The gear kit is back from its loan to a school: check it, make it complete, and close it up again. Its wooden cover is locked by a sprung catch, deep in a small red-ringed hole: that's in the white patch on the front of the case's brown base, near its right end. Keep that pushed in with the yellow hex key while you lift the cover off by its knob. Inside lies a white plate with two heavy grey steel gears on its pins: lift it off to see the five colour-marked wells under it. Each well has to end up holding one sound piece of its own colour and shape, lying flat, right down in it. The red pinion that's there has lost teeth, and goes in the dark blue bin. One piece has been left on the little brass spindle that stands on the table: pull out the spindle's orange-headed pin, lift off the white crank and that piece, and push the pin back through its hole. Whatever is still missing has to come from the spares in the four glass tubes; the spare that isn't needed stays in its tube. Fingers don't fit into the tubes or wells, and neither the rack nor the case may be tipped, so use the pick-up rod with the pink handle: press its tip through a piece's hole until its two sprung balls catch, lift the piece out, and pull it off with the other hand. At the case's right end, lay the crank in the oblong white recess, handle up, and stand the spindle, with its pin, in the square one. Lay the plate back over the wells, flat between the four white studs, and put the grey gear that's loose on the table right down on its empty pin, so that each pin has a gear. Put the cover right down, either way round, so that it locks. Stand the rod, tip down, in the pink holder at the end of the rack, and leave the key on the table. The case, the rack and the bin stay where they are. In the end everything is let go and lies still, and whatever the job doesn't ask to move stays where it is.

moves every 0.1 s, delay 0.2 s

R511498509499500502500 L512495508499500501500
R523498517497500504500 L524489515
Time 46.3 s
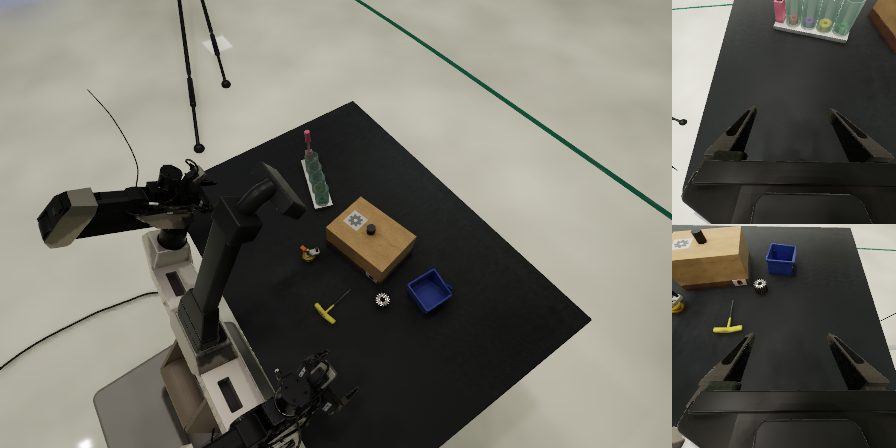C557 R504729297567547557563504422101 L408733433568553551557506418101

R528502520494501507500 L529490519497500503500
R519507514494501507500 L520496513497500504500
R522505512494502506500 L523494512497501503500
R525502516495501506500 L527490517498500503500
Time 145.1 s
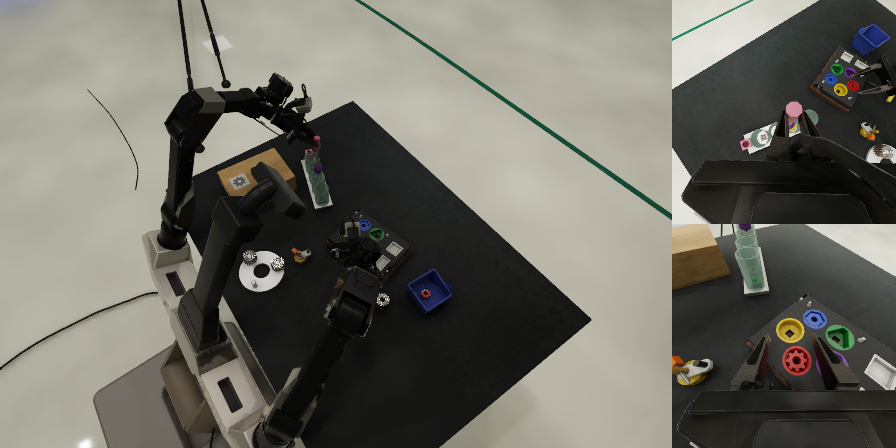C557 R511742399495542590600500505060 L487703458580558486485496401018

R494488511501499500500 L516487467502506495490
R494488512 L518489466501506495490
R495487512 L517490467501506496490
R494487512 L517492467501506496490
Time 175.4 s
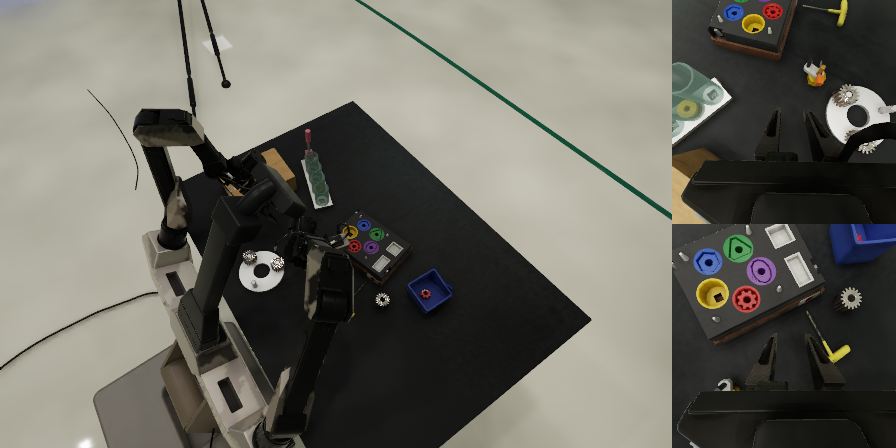C557 R505744370563575520534496406040 L459738410568564464453500412034

R484491491502500507500 L510507474499506500500
R493491500503500504500 L510505479499505500500
R497492505504500503500 L509505482499504500500
R498493506505501502500 L509504483499503500500
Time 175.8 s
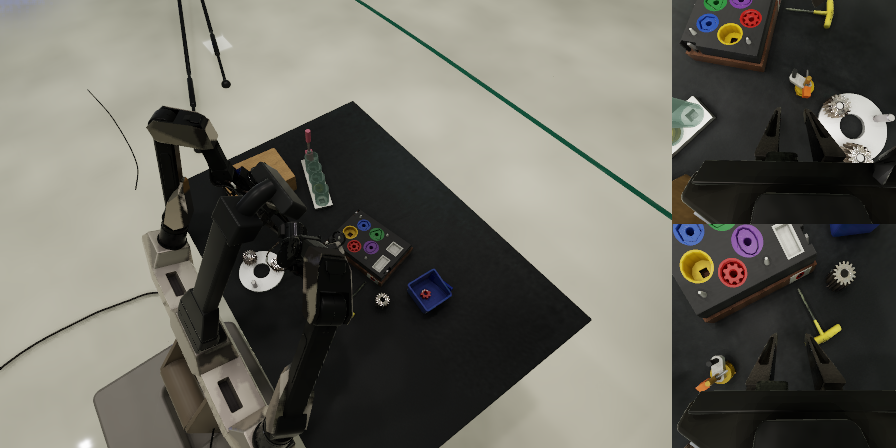C557 R499743364557580518534496406040 L463741399564565459446500416034

R499493507505501502500 L507504486500503500500
R498493507505501502500 L506502488
R499493507505501502500 L506501491500502500500
R499495505503501501500 L505501492
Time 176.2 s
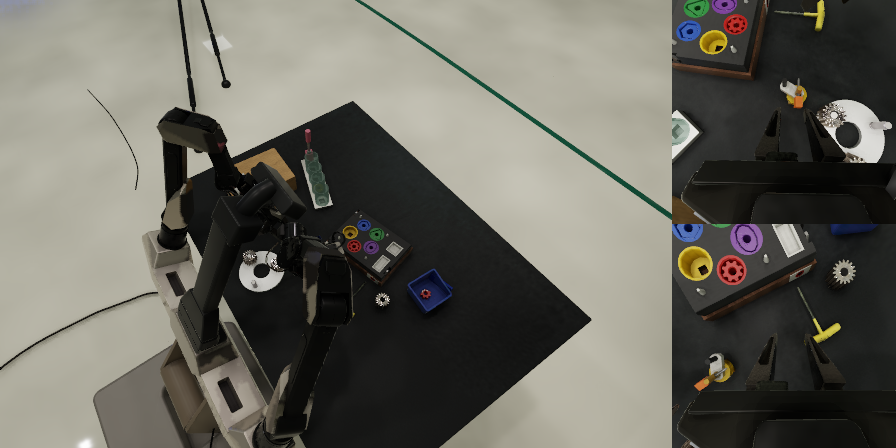C557 R499743363556581518535497406040 L466743394562565456443499418034

R499497503 L505501493
R499498502 L504502492500502500500
L505501492
L503500496
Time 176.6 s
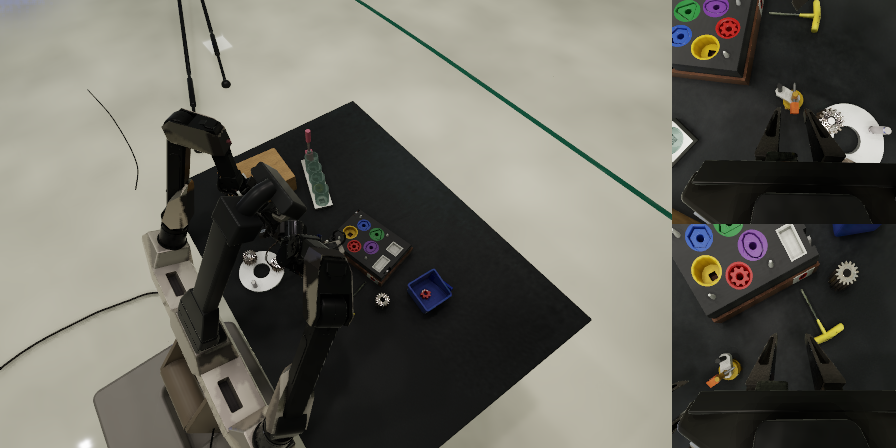C557 R498741365555581520534500406040 L467744391561565455441499419034

L501500498
L502499500
L502498500
L502499500
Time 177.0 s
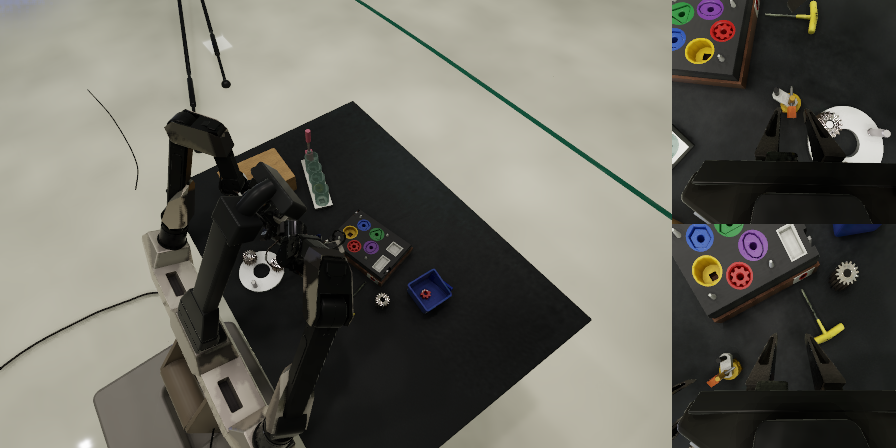C557 R498741365555581520534500406040 L468744389560565454440499420034

L502498500
hold
L501506499
L500512498500499500500
L497516497500498502500
L497513498
L498510499
L498509500
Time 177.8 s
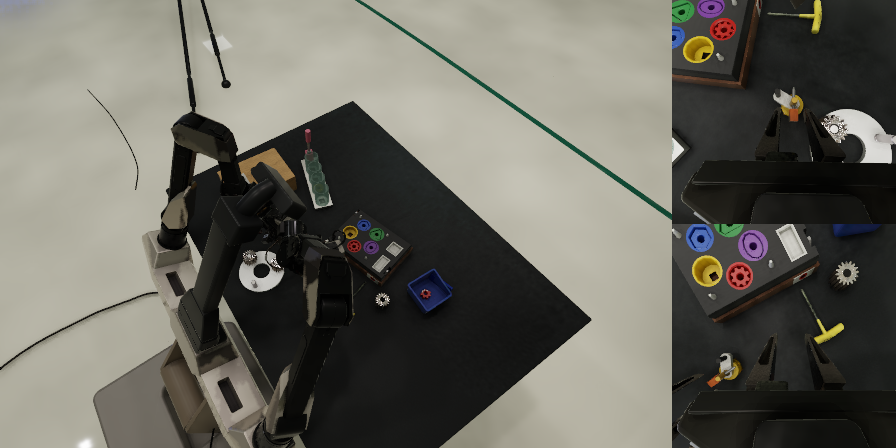C557 R498741365555581520534500406040 L469747388562565455442500419034

L498510501
L498510500
L499510502500500500500
L498509502
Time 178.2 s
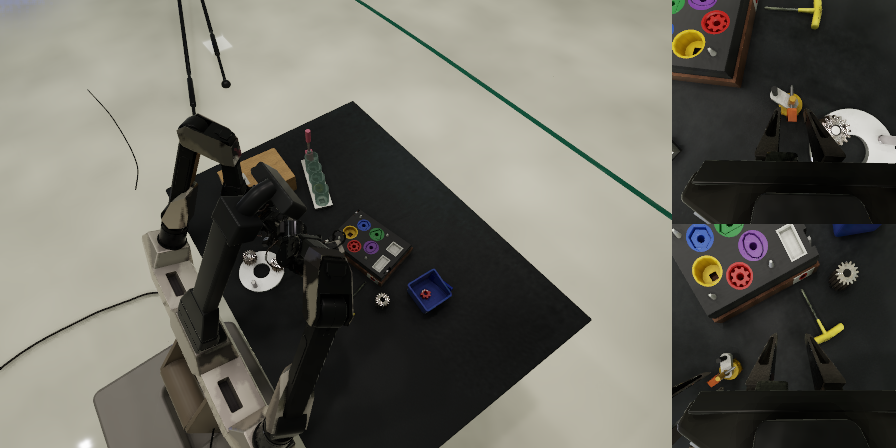C557 R498741365555581520534500406040 L469749388562564455442499419034

L498506502501500501466
L498503501501500501466
L499502501500500500481
L499502501500500500489
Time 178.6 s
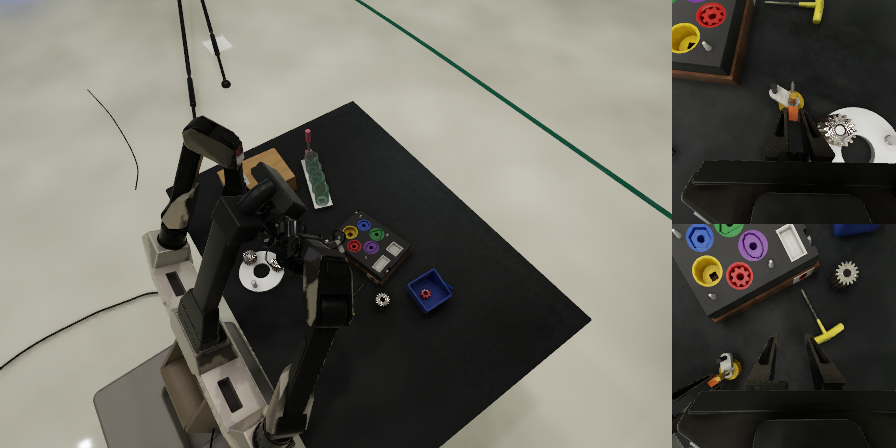C557 R498741365555581520534500406040 L469752388562564455441500419016

L499502501500500501489
L499502501500500501489
hold
hold
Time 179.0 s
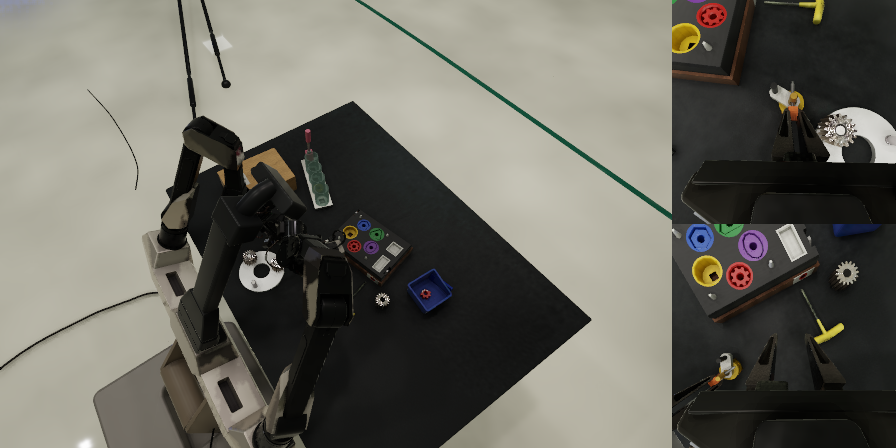C557 R498741365555581520534500406040 L469752388562564455442500419012

hold
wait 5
L496499503
L493498505
L487498510
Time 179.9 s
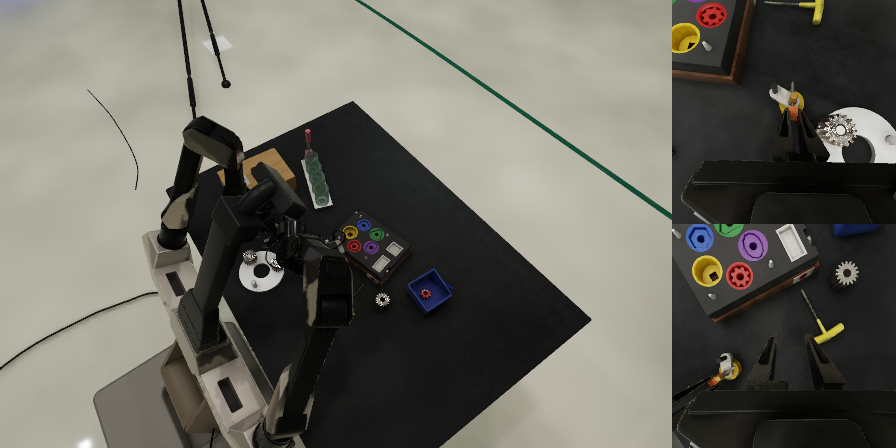C557 R498741365555581520534500406040 L469752388562564455441499419012

L483498512
R489501510500499502500 L480498515
R478501521499497503500 L479497516
R471503527498496503500 L479496516
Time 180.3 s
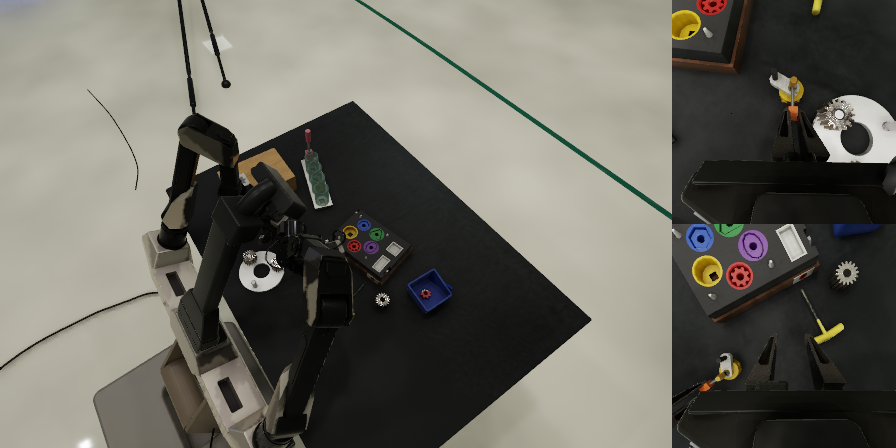C557 R498741365555581520534501406040 L463752391561565455441499419012

R470506526498496503500 L480490520500499497490
R471507525498496503500 L478486524
R472506523498497503500 L478484526
R481505516498498502500 L487486519501499497490
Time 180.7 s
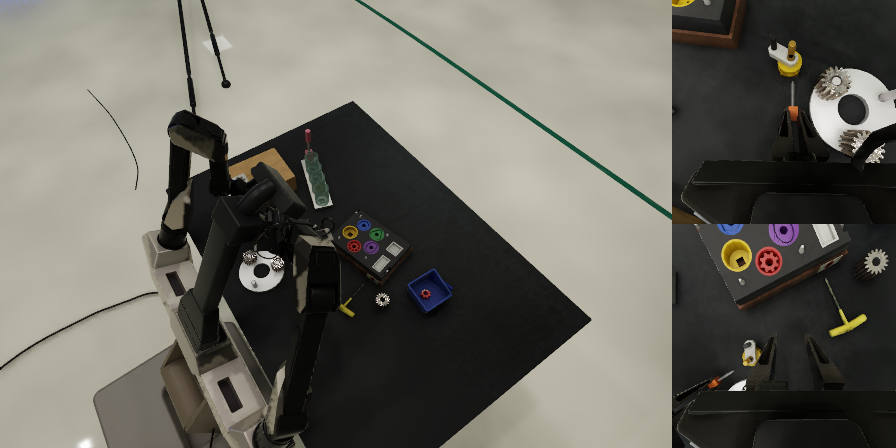C557 R489740375551583522537502407040 L454752398560566454440498420012

R483509514498497501500 L491488516501499497490
R484510513498497501500 L492488514
R483510513499497502500 L493489515501498497490
R486510510499498502500 L496489513501499497490
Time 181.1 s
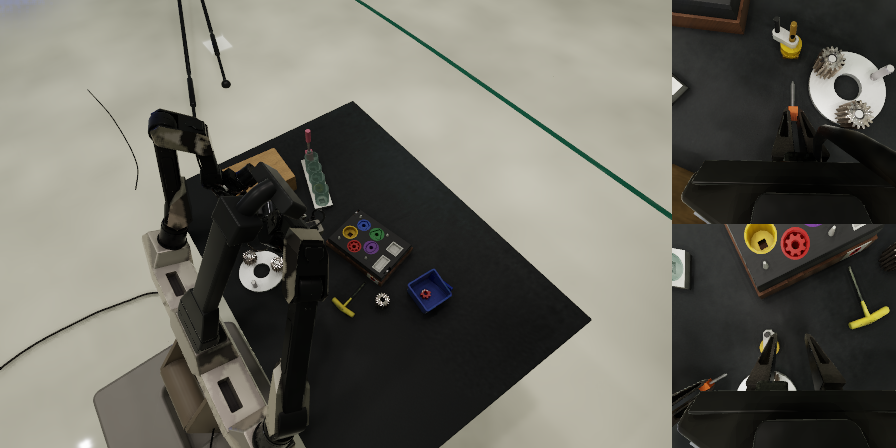C557 R481742381548585522539501408040 L446749405559566453440497420012

R489507508 L497491510
R491506507499498500500 L499492508501499497490
R492505506 L499493507501499497490
R494505504 L499493505
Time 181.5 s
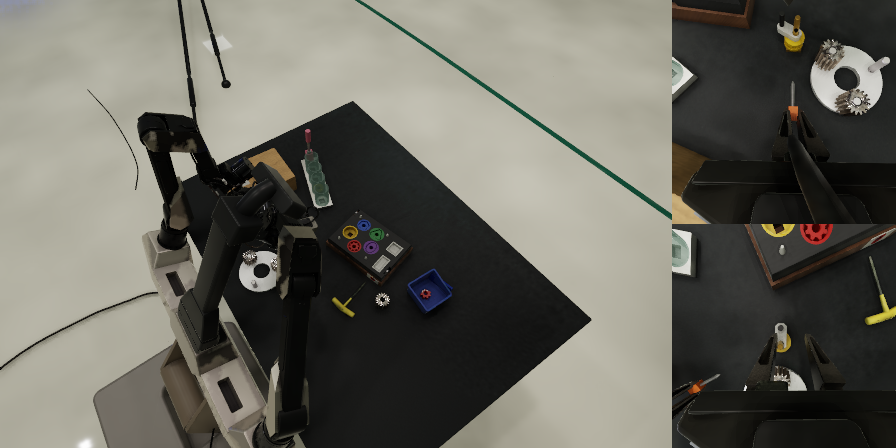C557 R477744385546586522541502409040 L443747409560566454441497419012

R496503502 L499494505
R498502500 L499493505
L498493506
L500494505
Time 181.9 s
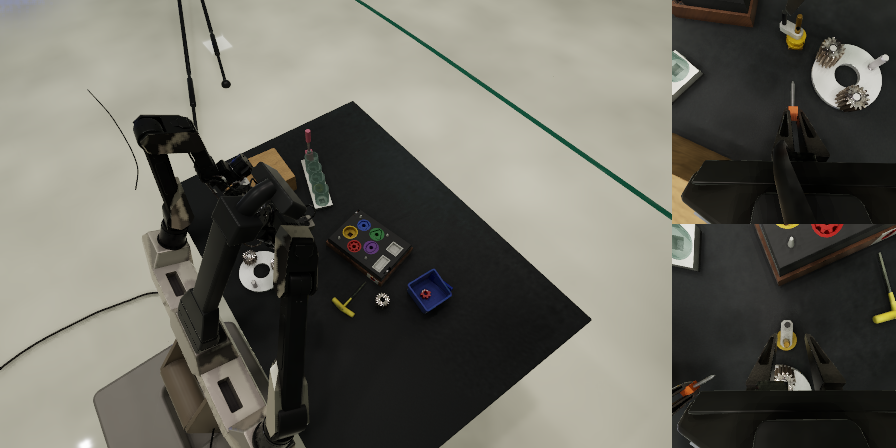C557 R475746387546586522543501410040 L442746411560565454442497419012

L503495503
L503496500
L503496500
L503496500
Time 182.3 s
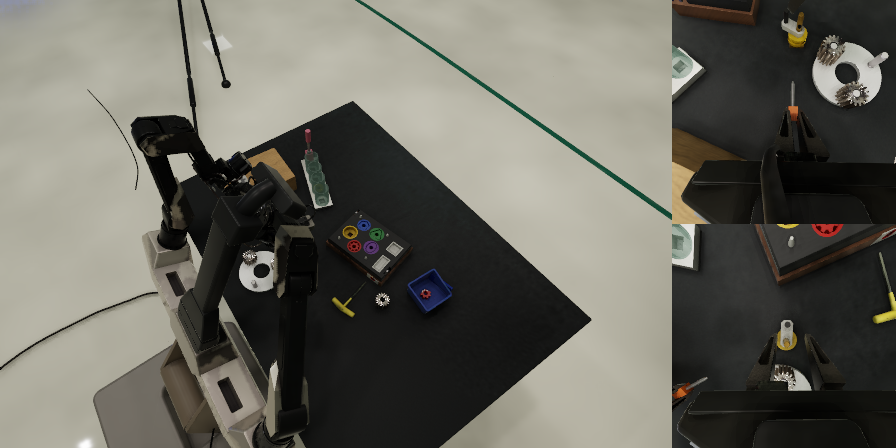C557 R475746387546586522543501410040 L441745412561565455442498419012

L503496500
L502497499
L502498499
hold
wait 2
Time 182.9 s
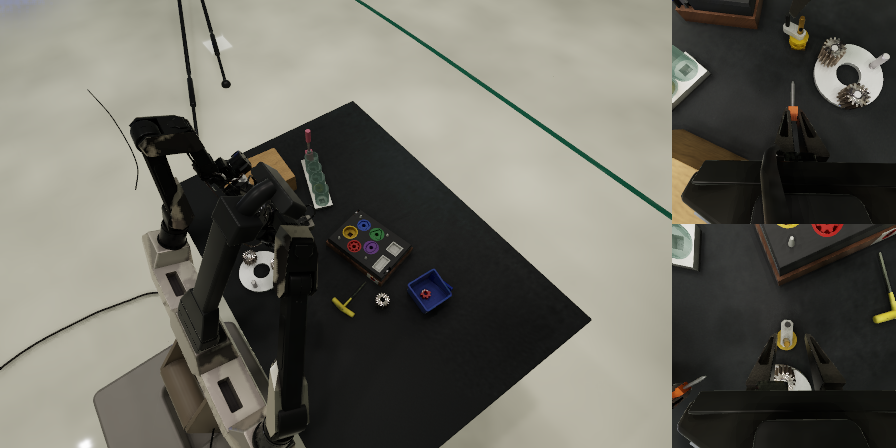C557 R475746387546586523543501410040 L442745412562565455442499419011

R500507501499502501500
R500512502500503501500
R500515502
R501513501500503500500
R501510500
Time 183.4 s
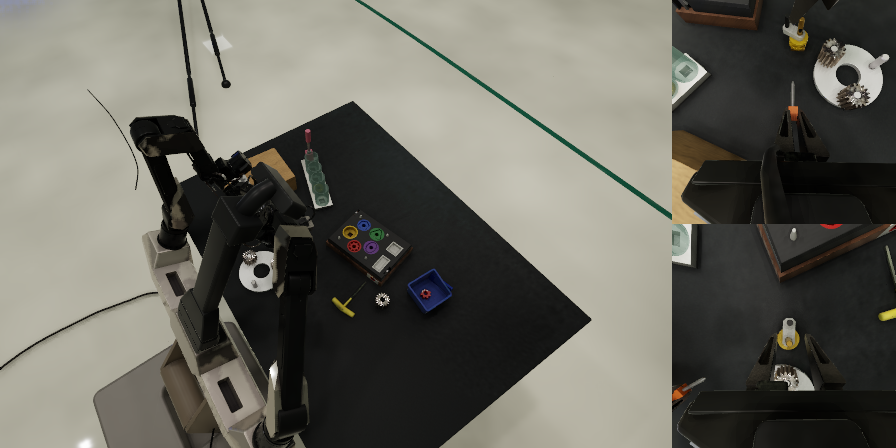C557 R474748387545586522541502409040 L442745412562565455442499419011

R501509501
R502509501
R502509500499499500500
R502509499
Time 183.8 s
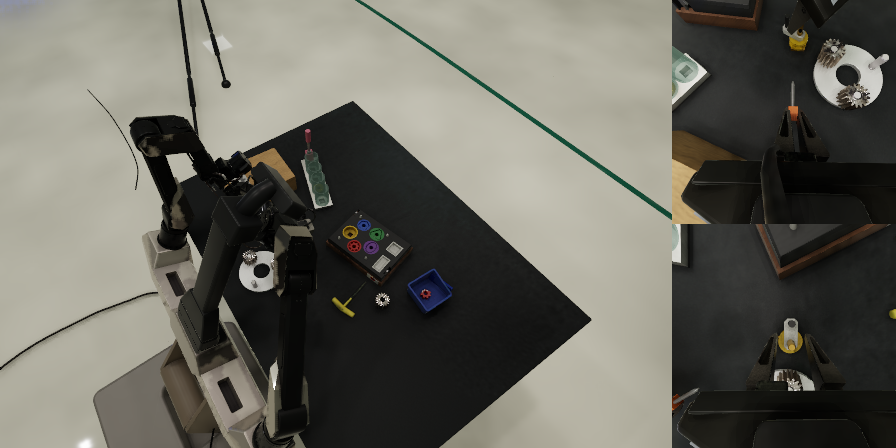C557 R474751388545586521539502408040 L442745412562564455442499419011

R502505499500500500461
R502502499500501500461
R502500500500501500476
R502500501500500500482
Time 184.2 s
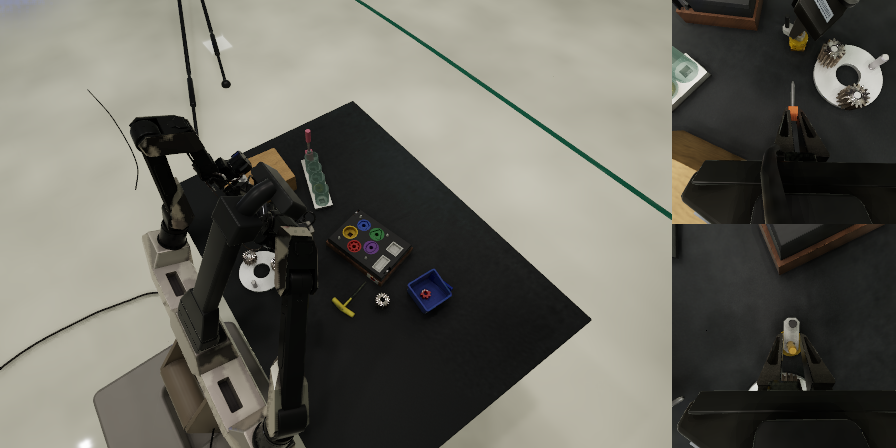C557 R474755387545587521541501409022 L442745412562564455442499419011

R502500501500500500482
R502500500500501500482
hold
hold
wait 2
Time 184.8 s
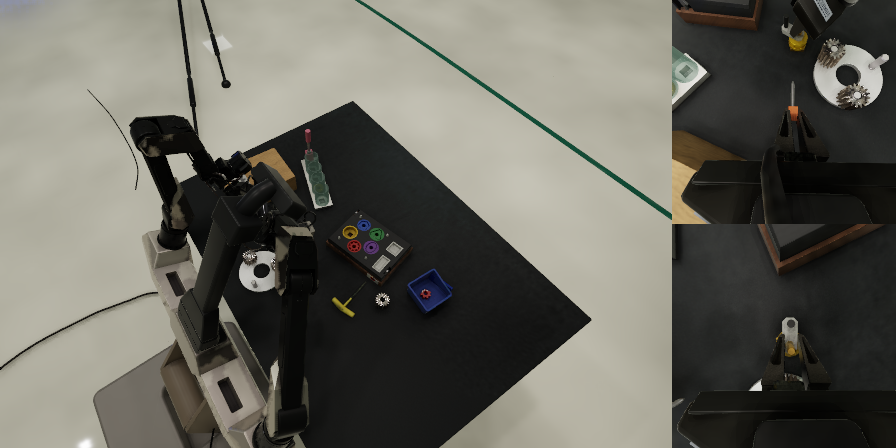C557 R474754388545587521540501408020 L442745412562564455442499419011

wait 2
R498497500
R497494501
R497493502
R496493502
R496489501
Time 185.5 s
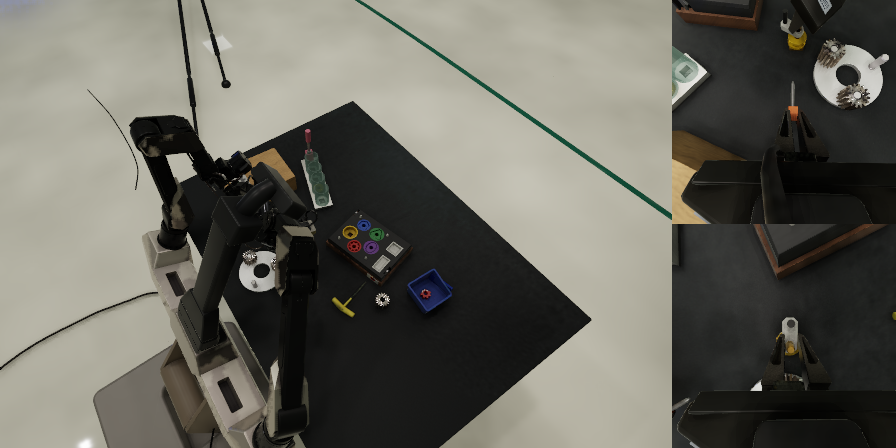C557 R475753388546587520539501408019 L442745412562564455442499419011

R497484501
R498482501
R498482501
R497482501
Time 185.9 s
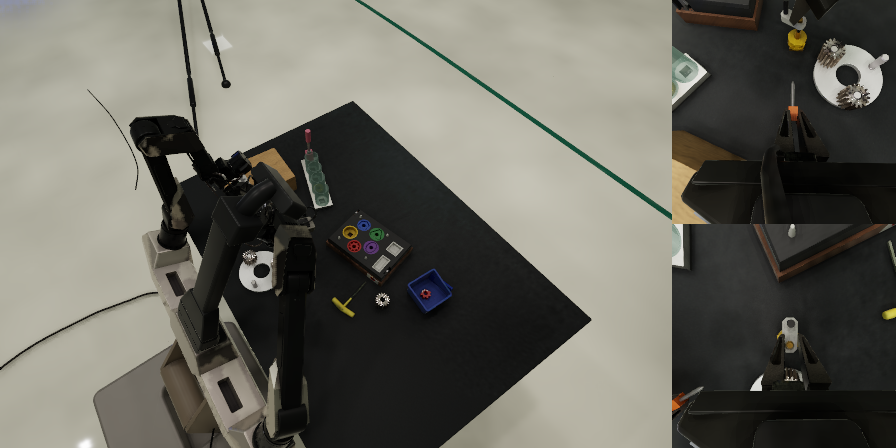C557 R475748388545587520539501408019 L442745412562564455442499419011

R497483501
R512491498500496500490
R527499496500493500490
R538498491501495500490
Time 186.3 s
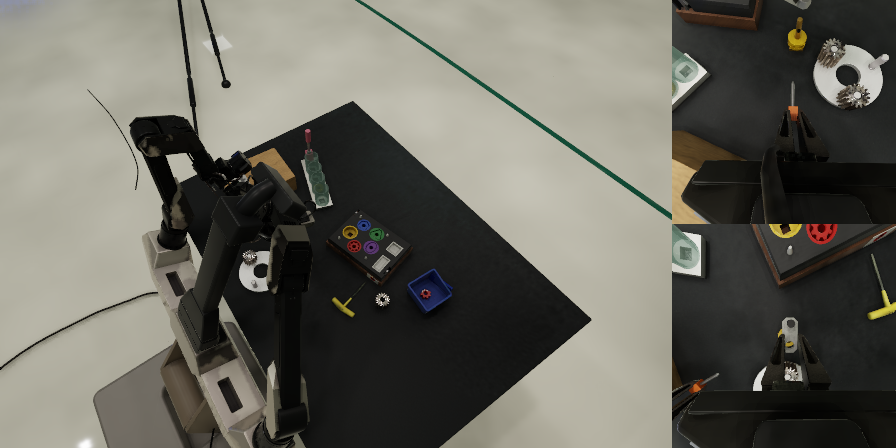C557 R475742388545587521541501409019 L442745412562564455442499419011

R542494491502496500490
R539495491502495500490
R535496491502496500490
R536497491502495500490
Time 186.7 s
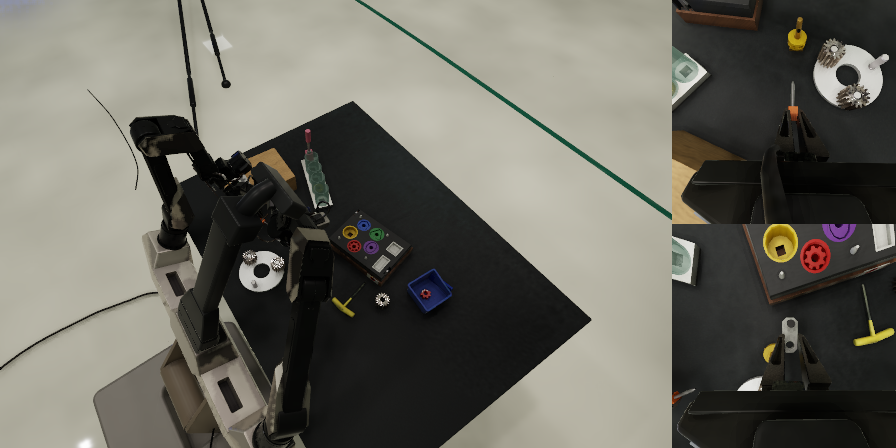C557 R487743386543587525551500414019 L442745412562564455442499419011

R536498492501494500490
R536498491501496500490
R535498492502495500490
R536499492501494500490
